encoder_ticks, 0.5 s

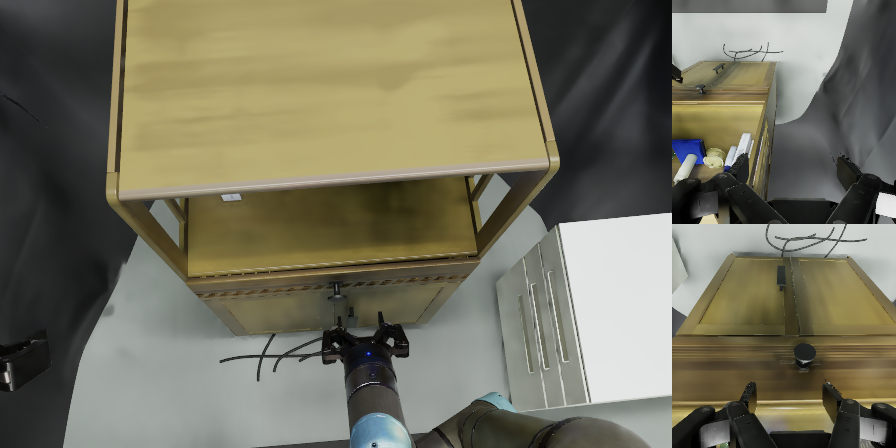R joints 116 -58 141 -214 -108 20, 436 -34 177, 69 0 -73, -1 100 0, 67. L joints 72 -126 113 -103 -83 -15, 372 364 574, 46 -1 -89, 1 100 0, 87. Camera 257 24 1170, 34 -3 -94, -8 -100 0
3366,1385,3653,-382,820,2272,67,2869,610,3330,873,1107,1882,87

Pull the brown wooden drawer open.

3422,1507,3585,-437,773,2314,67,2869,610,3330,873,1107,1882,87
